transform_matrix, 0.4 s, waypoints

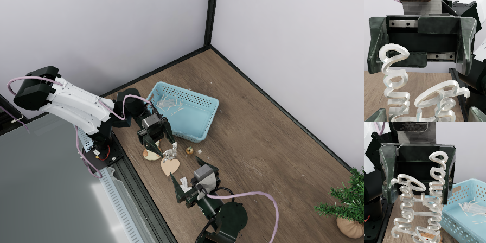R 159 -46 254, 2 100 -1, 100 -2 -1, 84. L 152 33 248, 1 -100 7, -100 0 3, 47. Camera 29 -214 832, 31 44 -84, 82 -57 0
right matrix: 0.012 1.000 0.020 0.159 0.015 -0.020 1.000 -0.046 1.000 -0.012 -0.015 0.254; gripper: 0.084
left matrix: 0.033 -0.999 0.006 0.152 0.069 -0.004 -0.998 0.033 0.997 0.033 0.069 0.248; gripper: 0.047

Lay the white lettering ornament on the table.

right matrix: 0.022 1.000 -0.003 0.155 0.012 0.002 1.000 -0.044 1.000 -0.022 -0.012 0.254; gripper: 0.083
left matrix: -0.002 -1.000 0.020 0.153 0.096 -0.020 -0.995 0.034 0.995 0.000 0.096 0.258; gripper: 0.042
